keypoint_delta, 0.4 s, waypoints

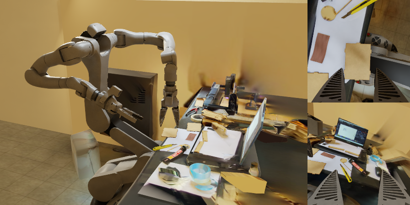R -83 651 1529, 86 40 -32, -21 -30 -93, 119. L 92 776 1741, -1 100 -8, -99 0 13, 89. Camera 818, 0 34 94, 100 0 0

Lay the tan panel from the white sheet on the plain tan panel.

L503516473504501506494500500
